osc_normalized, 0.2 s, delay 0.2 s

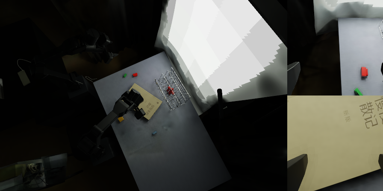R 349 -80 85, 38 10 -92, 20 -98 -3, 77. L 352 249 280, 76 0 -64, -1 -100 0, 86. Camera 293 -323 1193, 11 24 -96, 91 -42 -1

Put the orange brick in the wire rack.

[-0.268, -0.067, -0.004, -0.065, 0.185, 0.009, -0.82, 0.000, 0.000, 0.000, 0.000, 0.000, 0.000, -1.00]
